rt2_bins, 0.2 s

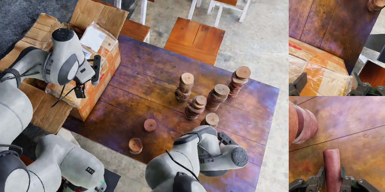R 321 -163 26, 20 20 -96, -23 -94 -25, 34. L 307 432 263, -1 0 -100, -92 -40 1, 88. Camera -108 -40 1269, 43 19 -88, 41 -91 0

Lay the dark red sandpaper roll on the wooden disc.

0 128 118 147 128 128 128 255 128 128 128 128 128 128 1
